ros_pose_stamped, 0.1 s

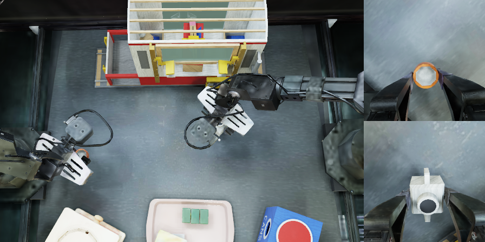R 95 -89 44, -14 11 -98, 69 72 -2, 42. L 12 281 56, 26 -21 -94, -64 -77 0, 34. Camera -147 20 976, 26 -1 -96, -2 -100 0
right_pose: {position: {x: 0.0946, y: -0.0886, z: 0.0437}, orientation: {x: -0.373, y: -0.924, z: -0.025, w: 0.087}}
right_gripper: {position: 0.0417}
left_pose: {position: {x: 0.0118, y: 0.2810, z: 0.0563}, orientation: {x: 0.928, y: -0.333, z: 0.158, w: 0.057}}
left_gripper: {position: 0.0339}

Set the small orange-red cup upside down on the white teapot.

right_pose: {position: {x: 0.0941, y: -0.0772, z: 0.0396}, orientation: {x: -0.378, y: -0.921, z: -0.031, w: 0.085}}
right_gripper: {position: 0.0000}
left_pose: {position: {x: 0.0119, y: 0.2810, z: 0.0562}, orientation: {x: 0.928, y: -0.333, z: 0.159, w: 0.057}}
left_gripper: {position: 0.0000}
